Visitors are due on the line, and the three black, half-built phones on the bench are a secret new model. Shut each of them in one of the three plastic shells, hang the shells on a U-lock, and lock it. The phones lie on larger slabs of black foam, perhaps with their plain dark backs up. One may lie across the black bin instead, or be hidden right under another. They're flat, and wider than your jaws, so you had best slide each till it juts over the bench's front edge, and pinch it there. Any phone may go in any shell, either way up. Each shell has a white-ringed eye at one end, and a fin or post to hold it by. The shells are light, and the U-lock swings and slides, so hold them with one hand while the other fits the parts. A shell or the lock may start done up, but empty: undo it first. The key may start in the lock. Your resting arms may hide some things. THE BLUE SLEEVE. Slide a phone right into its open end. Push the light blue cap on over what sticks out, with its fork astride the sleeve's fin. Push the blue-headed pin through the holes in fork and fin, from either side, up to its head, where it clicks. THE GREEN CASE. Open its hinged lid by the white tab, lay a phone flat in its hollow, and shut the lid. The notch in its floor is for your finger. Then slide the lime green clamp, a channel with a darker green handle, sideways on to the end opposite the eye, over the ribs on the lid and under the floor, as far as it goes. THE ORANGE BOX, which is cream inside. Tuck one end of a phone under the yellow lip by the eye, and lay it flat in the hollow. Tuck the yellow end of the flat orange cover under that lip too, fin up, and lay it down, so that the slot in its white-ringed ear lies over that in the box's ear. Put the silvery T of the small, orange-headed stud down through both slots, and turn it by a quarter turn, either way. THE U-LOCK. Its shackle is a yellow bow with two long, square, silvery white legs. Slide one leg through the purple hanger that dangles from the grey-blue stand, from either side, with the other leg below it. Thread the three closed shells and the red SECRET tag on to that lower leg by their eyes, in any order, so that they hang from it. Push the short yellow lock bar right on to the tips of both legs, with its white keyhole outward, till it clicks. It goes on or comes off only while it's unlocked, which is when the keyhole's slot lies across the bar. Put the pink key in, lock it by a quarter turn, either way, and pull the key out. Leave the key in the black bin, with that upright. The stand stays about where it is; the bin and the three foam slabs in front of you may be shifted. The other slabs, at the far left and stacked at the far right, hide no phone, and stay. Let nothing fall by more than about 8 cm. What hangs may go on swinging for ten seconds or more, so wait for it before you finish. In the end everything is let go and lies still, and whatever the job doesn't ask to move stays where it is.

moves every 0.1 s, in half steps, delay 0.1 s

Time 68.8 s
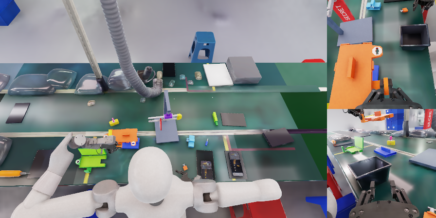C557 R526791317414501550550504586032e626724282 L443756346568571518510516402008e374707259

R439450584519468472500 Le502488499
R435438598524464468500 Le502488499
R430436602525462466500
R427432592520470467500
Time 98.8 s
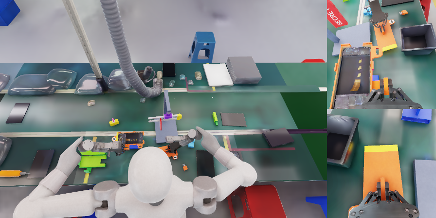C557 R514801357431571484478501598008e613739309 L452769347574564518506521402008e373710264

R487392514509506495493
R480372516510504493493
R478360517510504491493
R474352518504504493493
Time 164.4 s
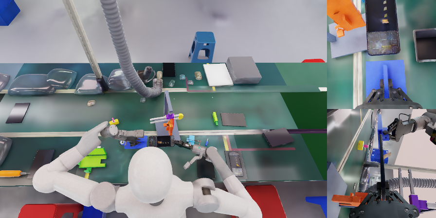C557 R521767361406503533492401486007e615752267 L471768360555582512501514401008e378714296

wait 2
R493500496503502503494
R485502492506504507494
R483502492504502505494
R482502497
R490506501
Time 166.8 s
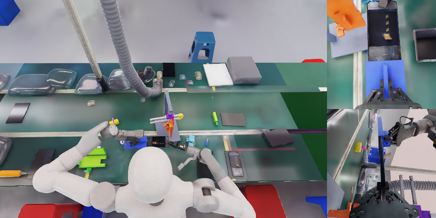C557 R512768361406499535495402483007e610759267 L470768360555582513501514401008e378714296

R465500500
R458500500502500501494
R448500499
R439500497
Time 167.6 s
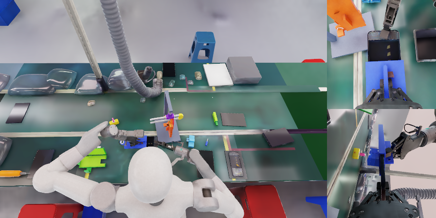C557 R494770361406499535495402482007e600769271 L470768360555582513501515401008e378714296

R456498498
R464498498
R472498498
R477498498
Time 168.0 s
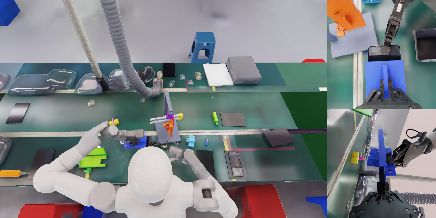C557 R484770361406499535495402482007e594773274 L470768360555582513501514401008e378714296

R485498500
R494498500
hold
hold
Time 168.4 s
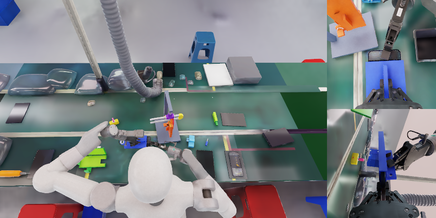C557 R482770361406499535495402482007e593775274 L470768360555582513501515401008e378714296

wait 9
R498498499500498500520
R498498499500498500520
R500500500500500500515
R502504499
R502504499
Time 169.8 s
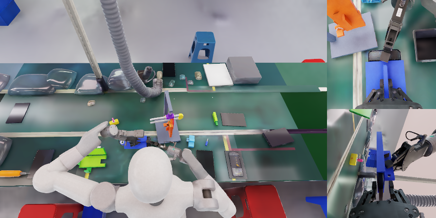C557 R481769361406498534495402482026e593775275 L471768360555582512501514401008e378714297

hold
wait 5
R513502496
R527502492
R543500483
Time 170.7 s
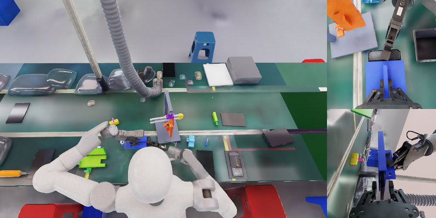C557 R483770360406499535495402482026e594774273 L471768360555582512501514401008e378714297

R555500480
R557510490492502494500
R556518500486506489500
R572530510480510481510
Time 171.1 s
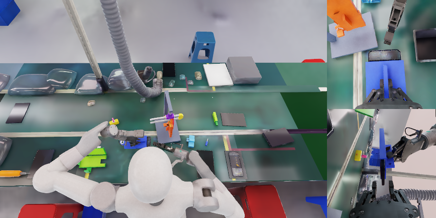C557 R494771358407502536492401486026e602767269 L471768360555582512501514401008e378714297

R587540519472512475510
R605548526468514468513
R617554531463516465508
R610548528463518467500
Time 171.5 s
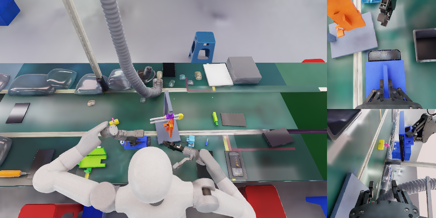C557 R513780362413528541473404510039e612757267 L471768360555582512501514401008e378714297

R600542527466520468500
R586532525461526472500
R580522525457534475500
R565508525458538477500
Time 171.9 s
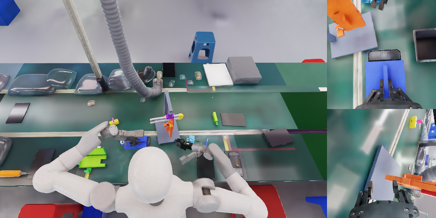C557 R534790368431559542459420545042e620744271 L471768360555582512501514401008e378714297

R555502524457542479500
R546496522457542481500
R544492523460544483500
R541490526460544485500
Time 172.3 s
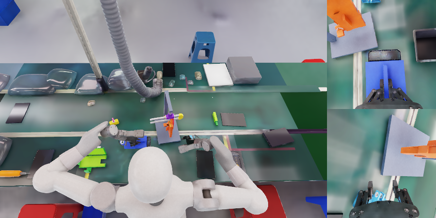C557 R546792371453580537466445577042e621742279 L471768360555582512501514401008e378714297

R538490524458544485500e484498588
R539490528460544485500e494454595
R543490527461542482500
R541490526470536482500
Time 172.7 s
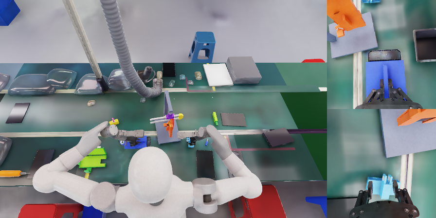C557 R556793374475595516495482598042e618738297 L471768360555582512501514401008e378714297

R538488524475530484500
R526488519485518490500
R518490518491512492500
R504494507495506497500
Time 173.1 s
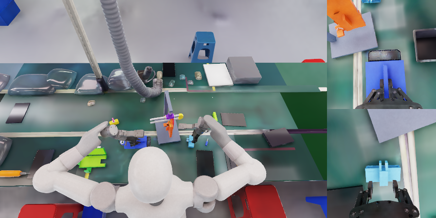C557 R562792377486599504512498599042e618725308 L471768360555582512501514401008e378714297

R501496504
hold
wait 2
R496510501
R496520501
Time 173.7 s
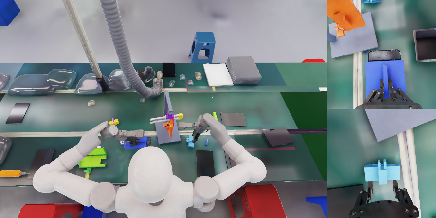C557 R563792377487599502515500599042e617723310 L471768360555582512501514401008e378714297

R494532500
R494538500e496494509
R493536498e496490509
R499528502
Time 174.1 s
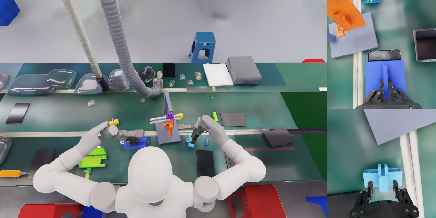C557 R562798377486599502515500599042e617723311 L471768360555582512501514401008e378714297

R495522504
R496520499
R496512499500498500460
R498506499499498498460e497492505
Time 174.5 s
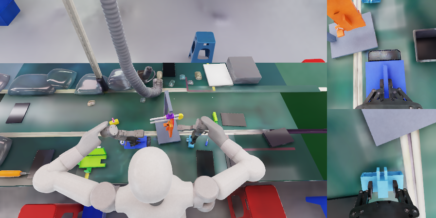C557 R561802378487599502515500599042e616723312 L471768360555582512501514401008e378714297

R498502501500500500472e499490504
R499500502500500500481
R501502502500500500481
R500502500500500500481
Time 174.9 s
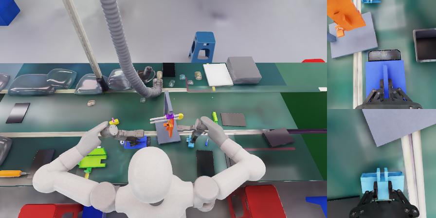C557 R561803378487599502515500599020e616722312 L471768360555582512501514401008e378714297

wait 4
R500488500
R500474500
R501464502500492500490
R504464505498486501490
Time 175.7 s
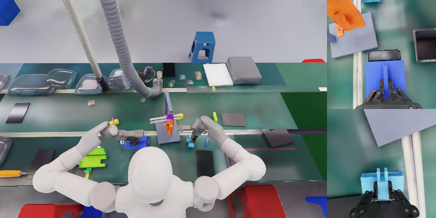C557 R561800377487599501513501599020e616721313 L471768360555582512501514401008e378714297

R509470508495468504490
R510476512492452507490e486468525
R514480513489442505490e476438540
R520478517491434505490
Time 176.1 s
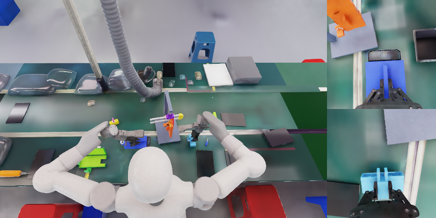C557 R562796377484598491485507599020e614716316 L471768360555582512501514401008e378714297

R522478519497432503490
R521484515502434501490e469448530
R519492507508434500490
R516496506515434502490
